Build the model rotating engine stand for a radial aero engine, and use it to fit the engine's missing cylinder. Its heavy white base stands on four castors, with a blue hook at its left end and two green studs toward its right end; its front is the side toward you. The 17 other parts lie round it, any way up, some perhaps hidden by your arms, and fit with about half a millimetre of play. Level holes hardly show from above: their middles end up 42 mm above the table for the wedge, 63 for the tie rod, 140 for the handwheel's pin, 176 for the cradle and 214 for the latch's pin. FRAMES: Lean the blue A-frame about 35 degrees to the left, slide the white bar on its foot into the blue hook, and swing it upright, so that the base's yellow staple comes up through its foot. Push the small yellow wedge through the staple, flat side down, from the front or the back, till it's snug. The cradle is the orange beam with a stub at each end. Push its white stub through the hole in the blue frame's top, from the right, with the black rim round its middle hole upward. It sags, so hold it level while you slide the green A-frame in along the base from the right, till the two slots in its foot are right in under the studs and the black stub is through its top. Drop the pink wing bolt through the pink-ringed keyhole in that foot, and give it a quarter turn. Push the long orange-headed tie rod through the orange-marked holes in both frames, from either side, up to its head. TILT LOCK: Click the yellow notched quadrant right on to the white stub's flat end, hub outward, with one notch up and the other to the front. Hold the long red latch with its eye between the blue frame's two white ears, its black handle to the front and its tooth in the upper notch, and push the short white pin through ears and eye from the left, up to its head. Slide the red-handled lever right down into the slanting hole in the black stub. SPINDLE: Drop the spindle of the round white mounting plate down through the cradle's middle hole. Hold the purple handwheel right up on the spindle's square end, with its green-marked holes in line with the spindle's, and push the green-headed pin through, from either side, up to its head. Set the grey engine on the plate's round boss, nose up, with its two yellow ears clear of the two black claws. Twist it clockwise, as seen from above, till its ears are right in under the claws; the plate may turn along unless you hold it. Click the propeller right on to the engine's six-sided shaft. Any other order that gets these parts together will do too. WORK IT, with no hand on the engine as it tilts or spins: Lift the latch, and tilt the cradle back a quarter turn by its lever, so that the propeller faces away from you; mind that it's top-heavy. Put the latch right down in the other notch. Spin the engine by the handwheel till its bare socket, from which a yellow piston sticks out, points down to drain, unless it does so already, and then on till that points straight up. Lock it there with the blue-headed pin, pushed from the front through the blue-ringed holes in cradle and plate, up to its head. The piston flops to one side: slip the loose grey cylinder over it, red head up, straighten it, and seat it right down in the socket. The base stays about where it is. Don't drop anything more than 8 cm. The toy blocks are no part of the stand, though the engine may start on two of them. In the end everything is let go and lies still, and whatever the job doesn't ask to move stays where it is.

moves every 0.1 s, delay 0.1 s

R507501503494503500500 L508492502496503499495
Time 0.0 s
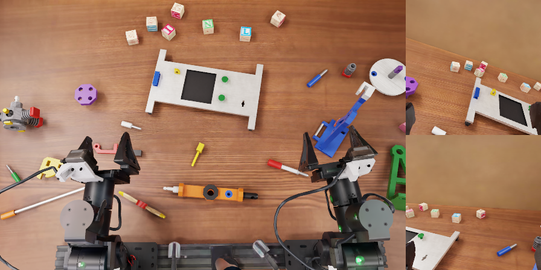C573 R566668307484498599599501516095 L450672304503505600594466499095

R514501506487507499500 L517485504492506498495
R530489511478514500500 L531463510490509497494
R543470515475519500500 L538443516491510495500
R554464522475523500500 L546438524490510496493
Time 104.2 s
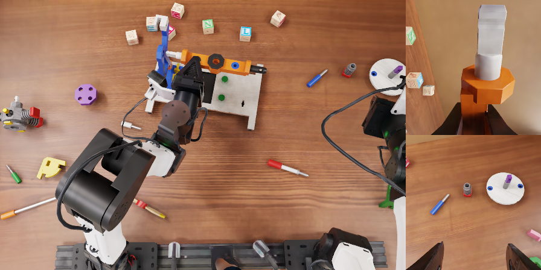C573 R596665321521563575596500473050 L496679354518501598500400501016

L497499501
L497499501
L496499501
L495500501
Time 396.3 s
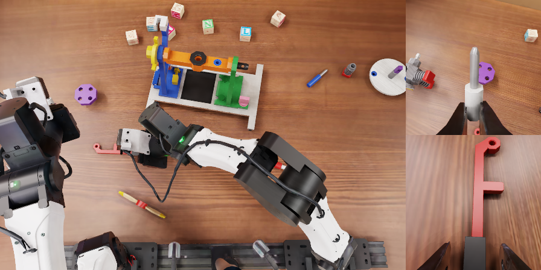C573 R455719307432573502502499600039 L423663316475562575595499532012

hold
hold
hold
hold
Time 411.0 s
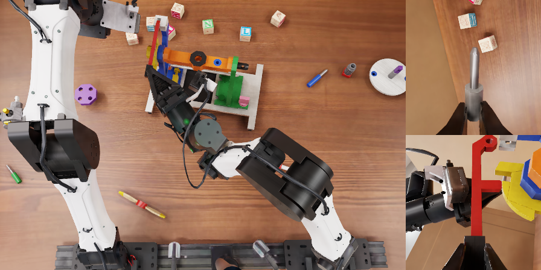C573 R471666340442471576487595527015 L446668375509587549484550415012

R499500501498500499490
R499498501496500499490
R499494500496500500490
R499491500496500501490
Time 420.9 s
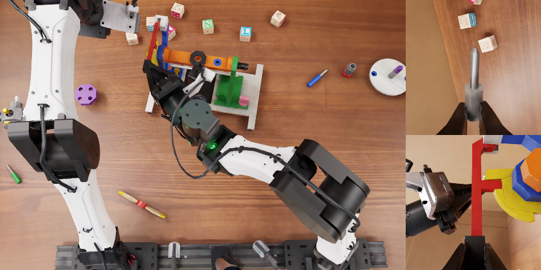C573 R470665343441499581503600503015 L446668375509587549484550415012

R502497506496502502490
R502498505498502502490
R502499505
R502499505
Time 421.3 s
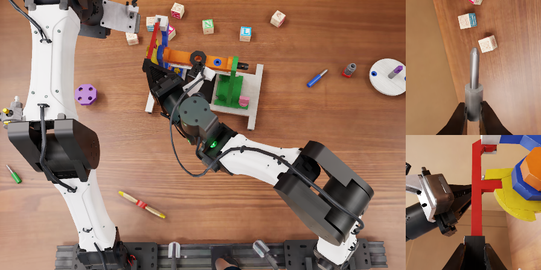C573 R470665343441500581502600501015 L446668375509587549484550415012

R502499505
R502499504
R502499504
R501499504
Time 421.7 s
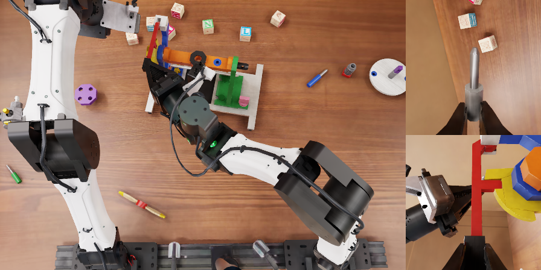C573 R470664343442500581501600500015 L446668375509587549484550415012

R501499503
hold
hold
L500492495
L500484489499499501490
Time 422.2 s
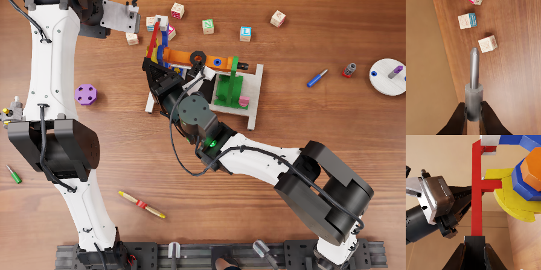C573 R470664344442501581501600500015 L446668374509588547484548414012

L510489492
L518491502504499501490
L523496504504499500490
L515498499
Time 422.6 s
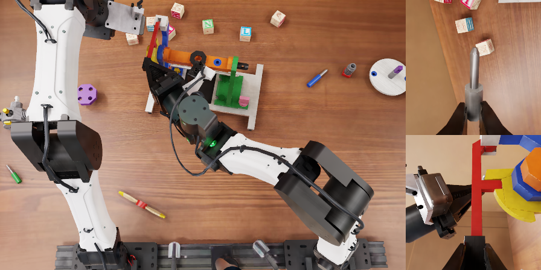C573 R470664344442501581501600500015 L451669374509588547482548414012

L510496497501497500490
L508493497502497500490
L511492496502497500490
L511491496502498499490
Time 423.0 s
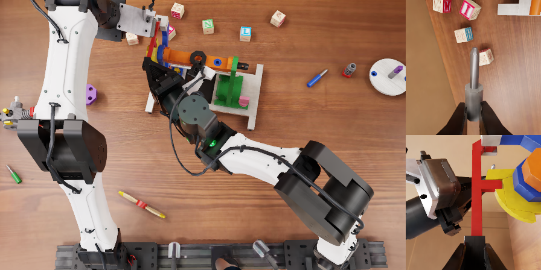C573 R470664344442500582500600500015 L455671374508588547482547414012

L508490497502498499490
L506490497502497499490
L507490496502497500490
L508490496502498500490
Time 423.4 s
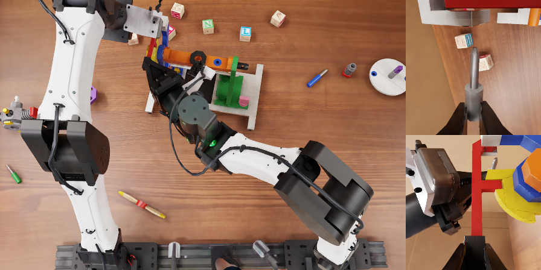C573 R470664344442500582500600500015 L458671374508588547482547414012

L506490497502498499490
L502490497503498499490
L499490498503497499490
L499490497502498499490
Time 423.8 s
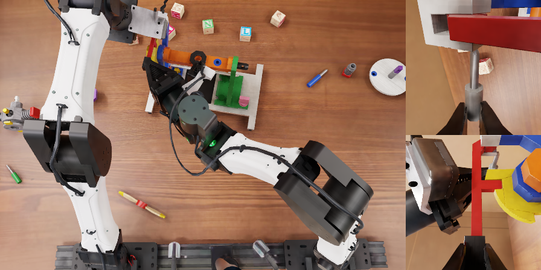C573 R470664344442500582500600500015 L459671373508588547482548414012

L499489498
L500490498
L500490498
L500493498
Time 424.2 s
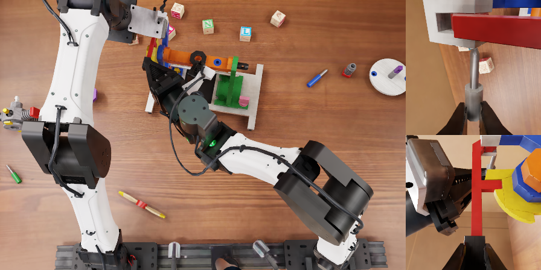C573 R470664344442500582501600500015 L459669373508587549484549415012

L500498499
hold
L500502500
L500502500
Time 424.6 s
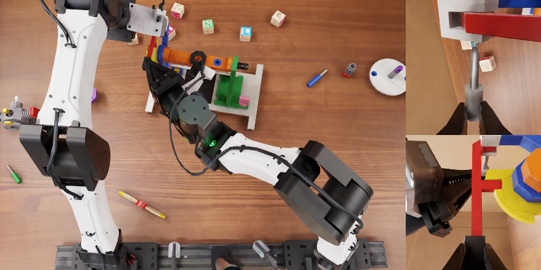C573 R470664344442500582501600500015 L459668373508587549484550415012

L500502500
L500502500
L500502500
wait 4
L502501500
L504501500499500499490
L505501500
L505500501
L505500502
L505500502
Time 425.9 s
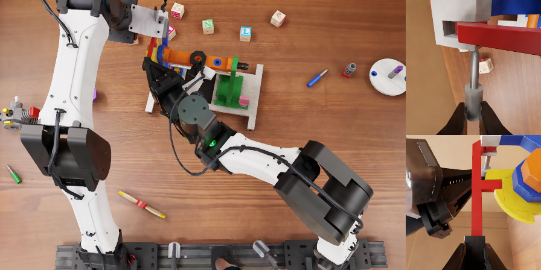C573 R470664344442500582501600500015 L460668372509587548484549414012

L506500502
L507500502501501498490
L508500502
L509500501501502497490
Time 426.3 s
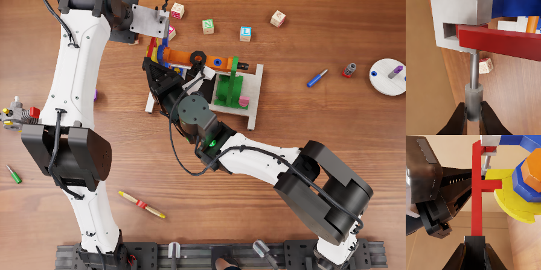C573 R470664344442500582501600500015 L461668372508587548484549414012

L509500500500502497490
L508500500
L507500500
L507500500
L507500500
L507500500
L506500500
L506500500
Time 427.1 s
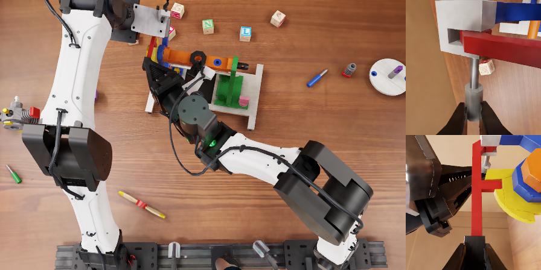C573 R470664344442500582501600500015 L461668372509587549485549414012

L505500500
L504500500
L503500500
hold
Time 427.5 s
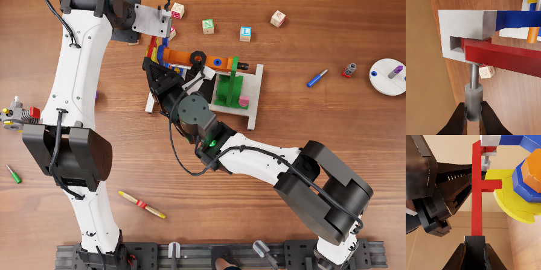C573 R470664344442500582501600500015 L463668372511587548484550415012

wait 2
L502500500
L504500500500499501490
L506500499
L507500499
L503500500
hold
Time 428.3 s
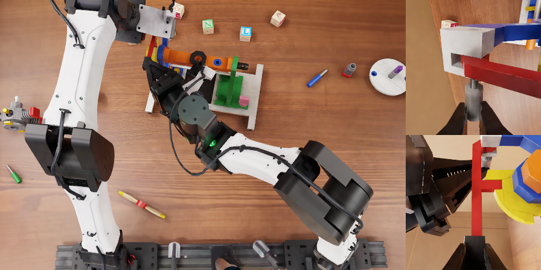C573 R470664344443500582501600500015 L465668372511587548484549415012

L497500501
L498500501
L498500501
L497500501
L497500501
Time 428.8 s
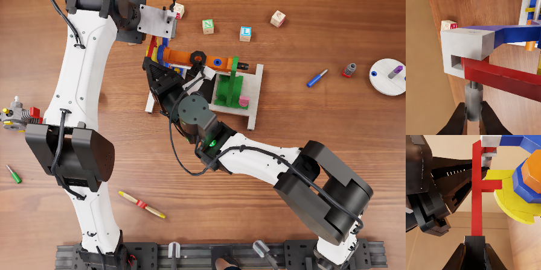C573 R470664344443500582501600500015 L465668372511587548484549414012

L498500501
L498500501
L498500501
L498500501
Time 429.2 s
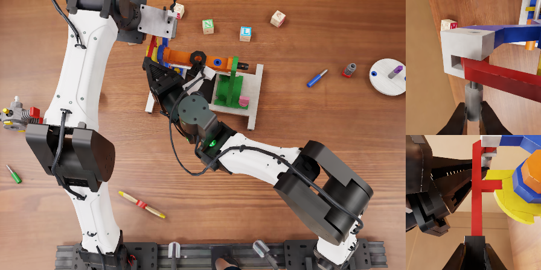C573 R470664344443500582501600500015 L465668372510587548484549414012

L498500501
L498500501
L500500500
L503500500
L505500499
L508501499
L509501498
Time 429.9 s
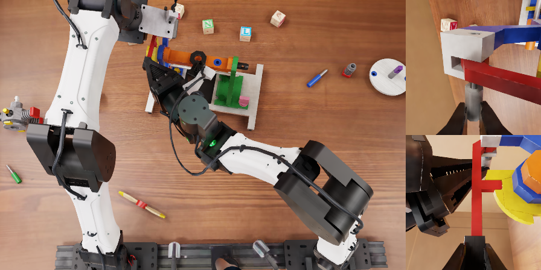C573 R470664344443500582501600500015 L466668372509587548485549414012

L511501498
L511501498
L511501498
L511501498
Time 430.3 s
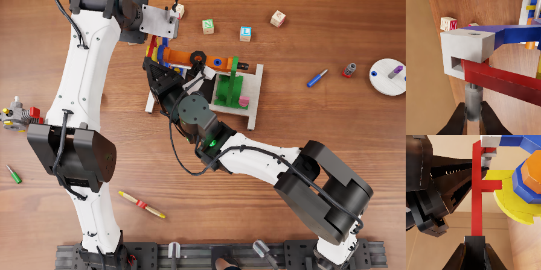C573 R470664344443500582501600500015 L466668372508587548485549414012

L511501498
L511501498
L511501498
L511501498
L511501498
L511501498
